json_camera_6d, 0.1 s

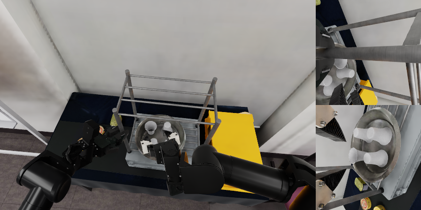R -11 135 815, -20 -14 97, -96 22 -16, 66. L -149 110 781, 55 -29 78, 78 51 -36, 18. Camera 1051, 0 -58 -82
{"right": {"position": [-0.011, 0.135, 0.815], "rotation": [0.193, 0.964, 0.182, -0.962, 0.222, -0.160], "gripper": 0.066}, "left": {"position": [-0.149, 0.110, 0.781], "rotation": [0.296, -0.809, -0.508, 0.778, 0.513, -0.363], "gripper": 0.018}}

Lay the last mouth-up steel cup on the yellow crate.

{"right": {"position": [-0.013, 0.127, 0.813], "rotation": [0.195, 0.964, 0.183, -0.962, 0.225, -0.157], "gripper": 0.067}, "left": {"position": [-0.149, 0.110, 0.781], "rotation": [0.297, -0.809, -0.508, 0.777, 0.514, -0.365], "gripper": 0.000}}
